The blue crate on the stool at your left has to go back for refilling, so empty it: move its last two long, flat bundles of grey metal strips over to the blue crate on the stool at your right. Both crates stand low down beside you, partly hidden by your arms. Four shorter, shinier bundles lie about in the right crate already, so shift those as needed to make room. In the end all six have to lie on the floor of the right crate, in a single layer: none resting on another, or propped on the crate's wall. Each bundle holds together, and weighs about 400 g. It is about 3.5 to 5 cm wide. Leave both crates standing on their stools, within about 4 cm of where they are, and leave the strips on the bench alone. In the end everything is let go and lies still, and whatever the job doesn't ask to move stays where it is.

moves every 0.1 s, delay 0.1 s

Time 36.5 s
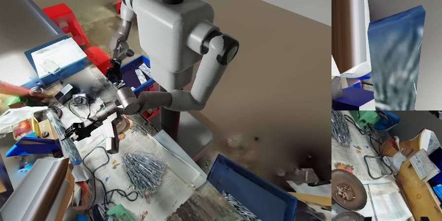C553 R425679437491514401426433497052e456604538 L408648333414530458476405480032e534657388

R481458457476518478500
R480461457476516476500
R480463457475514474500
R478467457476510473505
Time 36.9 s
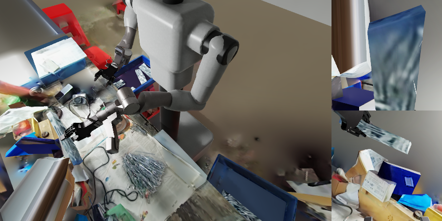C553 R416663421465489407413468537052e458615534 L408648333414530458476405480032e534657388

R477470457476508472505e502537478
R476474457477506472500e501538475
R475477457477505470500
R475482454480502469500
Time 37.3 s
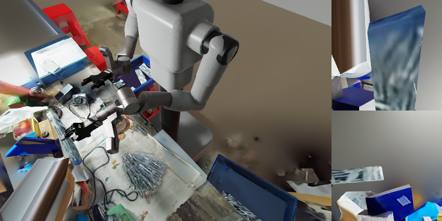C553 R405653404446480419416521550057e458629525 L408648333414530458476405480032e534657388

R477485451482500468500
R482487450485499467500e499531465
R485489448486498466500e503531462
R495489452488498465505
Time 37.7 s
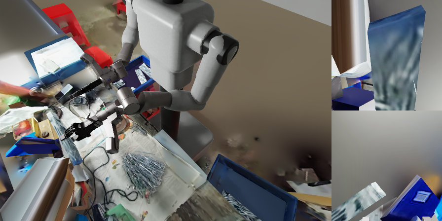C553 R396651385437492423441569541057e455641512 L408648333414530458476405480032e534657388

R503490455490497465505
R513488457490498465500
R516486460490501465500e519524450
R516484465491502469500e522521448
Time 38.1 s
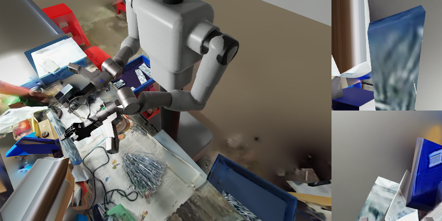C553 R398650367440516421485594530061e458650496 L408648333414530458476405480032e534657388

R512484470492504473500
R508486479494503481500
R508488484496502487500
R504495492498501493500
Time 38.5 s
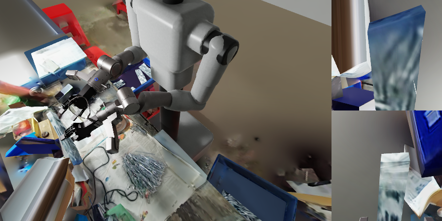C553 R403646357445529422520596521061e464656479 L408648333414530458476405480032e534657388

R502496496
hold
hold
hold
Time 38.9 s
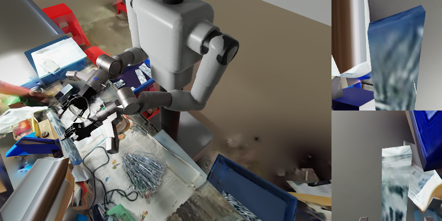C553 R404645356446530421523595520061e465657475 L408648333414530458476405480032e534657388

R500502489
R501504477
R499507469
R496507467e482499475
R493507474e478498482
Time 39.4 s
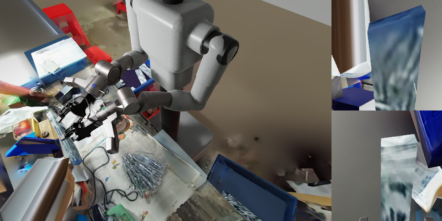C553 R404647347446530422524595520061e463657469 L408648333414530458476405480032e534657388

R491504481
R493503491501500501460
R498501497500500500460
R500501500500500500460
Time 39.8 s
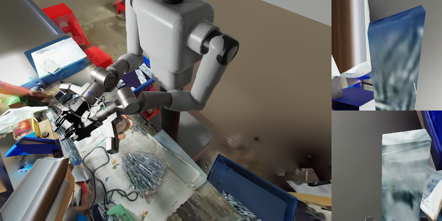C553 R401648340446530422524595520040e458656464 L408648333414530458476405480032e534657388

R501501500500500500469
R501500500500500500470
R500500500500500500470
hold
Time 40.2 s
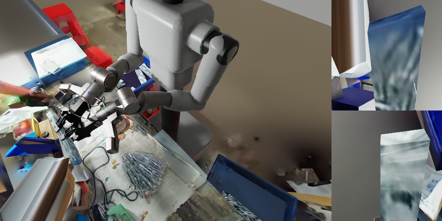C553 R401648340446530422524595520031e458656464 L408648333414530458476405480032e534657388

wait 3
L501500500500500500533
L501500499500500500533
L501501499500500500528e505502486
R500497499e492499501 L501502499500500500510e505502486
R491498507e487498509 L512499497
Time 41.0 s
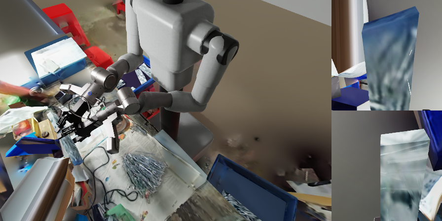C553 R401649341446531422524595520031e457656465 L409648333414530458477405480063e535657386

R480498515 L524496495
R472498529502505510490 L537499484494499499500e542502475
R471499537505508518490 L544502477488499499500e555499468
R477498546509509525490 L551509474476503498500
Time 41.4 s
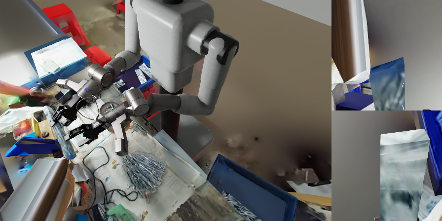C553 R393648348440527425515596522031e454655471 L419646329414527456477404486064e546657381

R479494553511511531490 L557514473468505497500
R486492555512510533490e505493543 L561525473469503493500
R491494554514509533490e508491543 L561529476473502492500
R495495554516509532490 L561531479475503491500
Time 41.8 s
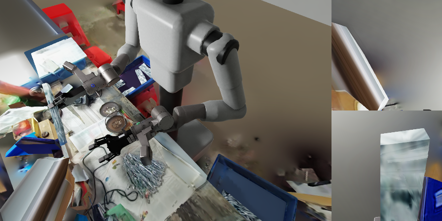C553 R385644369422505438476589538031e453653487 L440650318412510453474408529064e575650373

R497495554517508531490 L562534481476503489500
R501497550519507530490 L562534485477503488500e545461499
R502498547522506530490e508481538 L562534487477504487500e537462502
R504502542524505528490e510480536 L563533489478504486500
